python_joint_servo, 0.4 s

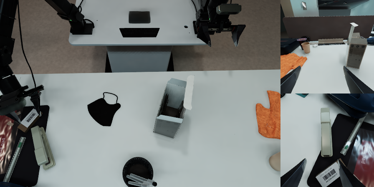R joints -19 112 80 -22 -30 -37, 485 -380 84, 61 31 -73, 45 -89 -1, 64. L joints 0 2 1 3 3 2, 251 295 180, 100 -3 0, -3 -100 -3, 88. Camera 729 -4 707, -47 0 -88, 1 100 0
right.servo_j([-0.337, 1.959, 1.390, -0.387, -0.528, -0.640])
right.gripper.move(0.064)
left.servo_j([0.002, 0.034, 0.025, 0.053, 0.044, 0.034])
left.gripper.move(0.088)

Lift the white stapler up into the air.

right.servo_j([-0.325, 1.999, 1.415, -0.361, -0.525, -0.624])
